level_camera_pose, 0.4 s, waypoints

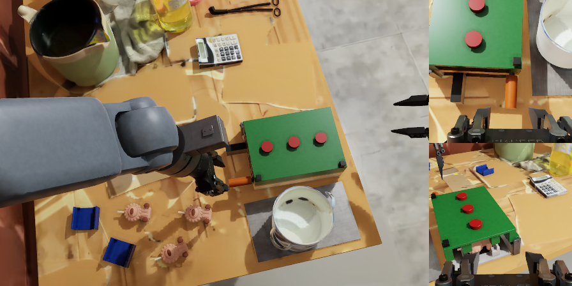R 301 738 320, -83 53 19, 23 1 97, 55. L -36 776 220, 32 94 7, 19 0 -98, 46. Camera 868, -7 93 35, 100 7 0
R575684330417553519523501597055 L491694305532594507519500402046

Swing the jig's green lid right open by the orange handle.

R575684331417553517520500598054 L497706305533594505515500401046
